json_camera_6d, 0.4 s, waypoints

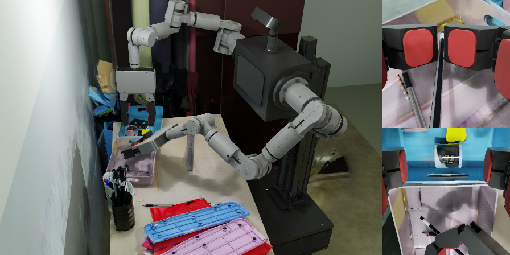R -256 -28 2051, 0 83 56, 100 3 -3, 106. L -285 101 1952, -65 23 72, 62 -40 68, 1. Camera 1261, 0 -83 -56
{"right": {"position": [-0.256, -0.028, 2.051], "rotation": [0.042, -0.564, 0.825, 0.999, 0.027, -0.032], "gripper": 0.106}, "left": {"position": [-0.285, 0.101, 1.952], "rotation": [-0.443, -0.889, -0.116, 0.616, -0.395, 0.682], "gripper": 0.001}}

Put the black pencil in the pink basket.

{"right": {"position": [-0.256, -0.028, 2.051], "rotation": [0.044, -0.564, 0.825, 0.999, 0.029, -0.033], "gripper": 0.106}, "left": {"position": [-0.285, 0.116, 1.966], "rotation": [-0.444, -0.888, -0.118, 0.616, -0.398, 0.680], "gripper": 0.000}}
